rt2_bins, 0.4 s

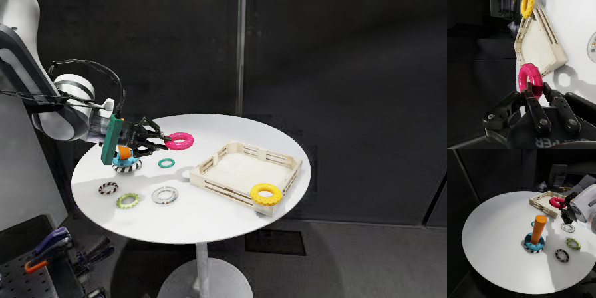R 549 160 150, 83 -40 -38, -35 17 -92, 28. Camera 189 -478 520, 61 63 -48, 72 -69 0

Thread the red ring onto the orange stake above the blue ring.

0 109 165 150 129 129 146 254
